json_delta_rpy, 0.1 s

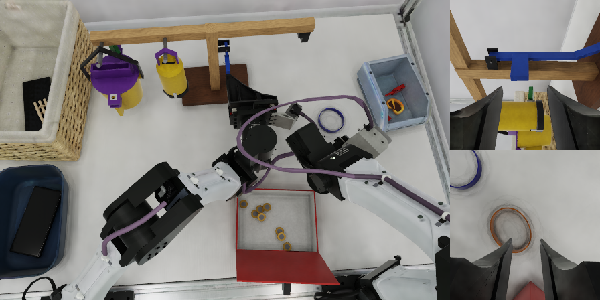R 267 -269 57, 39 -58 -72, -82 -58 2, 30. L 455 -43 139, 100 1 1, 1 -3 -100, 51. Camera 68 -4 811, 33 -1 -94, -7 -100 -1

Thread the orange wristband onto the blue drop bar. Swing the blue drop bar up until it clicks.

{"right": {"position": {"x": 0.4, "y": 0.2, "z": -2.8}, "rotation": {"roll": 0.1, "pitch": -0.1, "yaw": 0.2}}, "left": {"position": {"x": 3.3, "y": 0.2, "z": -0.1}, "grip": 0.62}}
